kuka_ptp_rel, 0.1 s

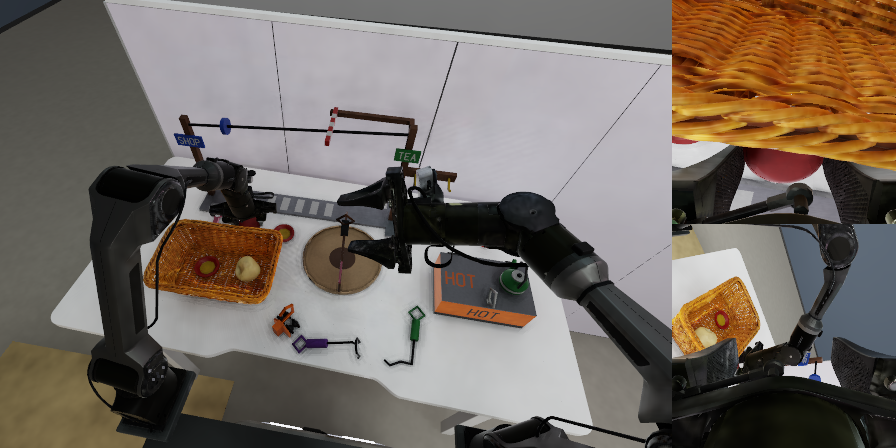R joints 25 75 -60 74 60 15, 213 -9 372, 6 95 -31, 30 28 91, 76. L joints -6 119 -75 4 38 -23, 427 281 45, 21 4 -98, -25 97 -1, 59. Camera -95 -26 758, 62 8 -78, 17 -98 3

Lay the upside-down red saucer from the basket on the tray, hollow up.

R: GRIP(76.8)
L: PTP_REL {A1 -0.72, A2 -2.55, A3 1.81, A4 -0.04, A5 -1.24, A6 -0.02}
L: GRIP(17.7)
